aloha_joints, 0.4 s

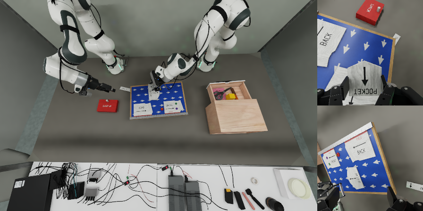R joints 0 -14 6 -126 37 112 7, 474 -337 367, -1 55 -83, -26 -81 -53, 85. L joints -21 16 -35 -121 -41 161 49, 372 -58 239, 1 -61 -79, -92 -32 24, 57. Camera 833 38 1054, -33 -4 -94, 0 100 -4
[-0.370, 0.272, -0.612, -2.108, -0.710, 2.814, 0.854, 0.64, -0.005, -0.236, 0.105, -2.201, 0.651, 1.949, 0.123, 0.95]

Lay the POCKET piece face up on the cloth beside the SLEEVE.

[-0.709, 0.444, -0.318, -1.773, -0.092, 2.508, 0.389, 0.19, -0.070, -0.203, 0.095, -2.011, 0.114, 1.808, 0.068, 0.95]
